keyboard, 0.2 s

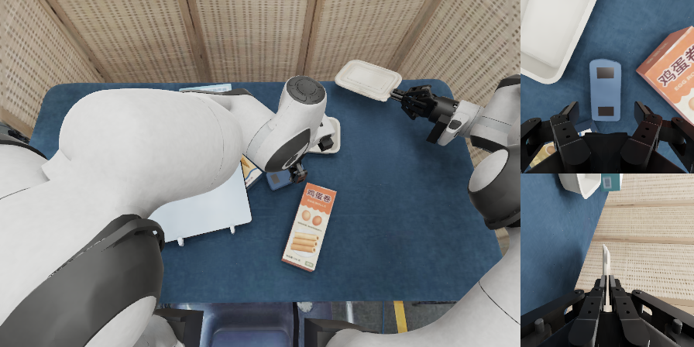R 406 711 547, -80 18 58, -15 -98 10, 4. L 75 735 326, -1 100 0, 39 1 -92, 70. Camera 826, 0 92 38, 100 0 0

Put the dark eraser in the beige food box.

R> f1 w1 x4 L> d1 f16
